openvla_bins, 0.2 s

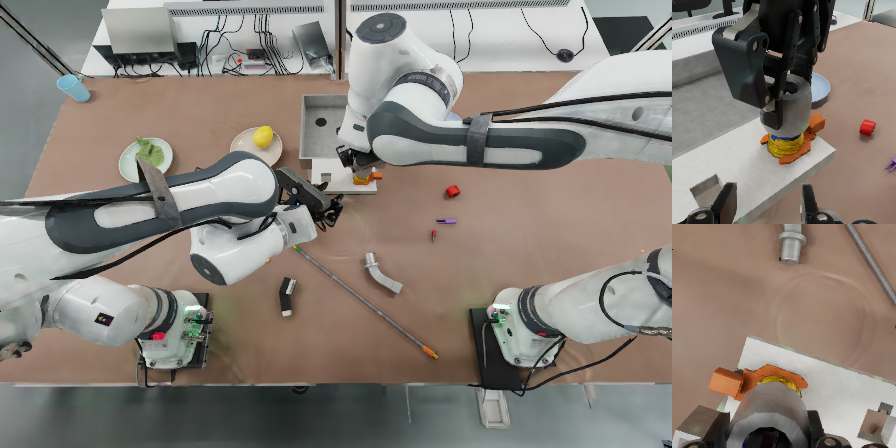R 68 -153 717, 2 34 94, -93 34 -10, 50. L -9 -76 689, 54 -44 72, 78 58 -23, 42. Camera 937, -1 -35 -94

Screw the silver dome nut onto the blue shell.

128 128 131 128 129 130 32 128 128 128 128 128 128 127
